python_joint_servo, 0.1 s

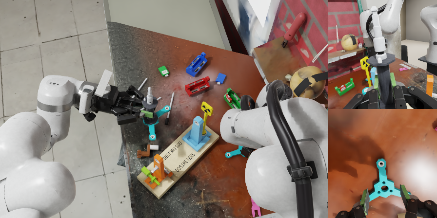R joints 14 15 -28 -142 16 154 120, 456 -361 48, 0 0 -100, -56 83 0, 63. L joints 16 59 -26 -74 -54 79 129, 581 -45 219, -50 -87 0, -87 50 0, 23. Camera 2 62 1208, 50 -13 -86, -25 -97 0
right.servo_j([0.240, 0.266, -0.484, -2.476, 0.283, 2.692, 2.087])
right.gripper.move(0.063)
left.servo_j([0.275, 1.023, -0.448, -1.299, -0.946, 1.372, 2.252])
left.gripper.move(0.023)

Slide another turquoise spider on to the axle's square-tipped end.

right.servo_j([0.239, 0.268, -0.478, -2.476, 0.288, 2.693, 2.084])
left.gripper.move(0.000)
